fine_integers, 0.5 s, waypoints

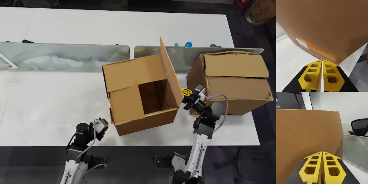R 335 -244 419, 70 71 1, 70 -69 -17, 0. L 211 147 189, 61 -61 -51, -71 -71 0, 0. Camera 21 10 1183, 37 -5 -93, -1 -100 5
33453,-24437,41861,-17581,-5606,-16475,0,21124,14706,18882,22521,-9345,12864,0

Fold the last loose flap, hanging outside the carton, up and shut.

31767,-18481,41036,-19542,-8152,-15031,0,21127,14710,18879,22504,-9369,12862,0
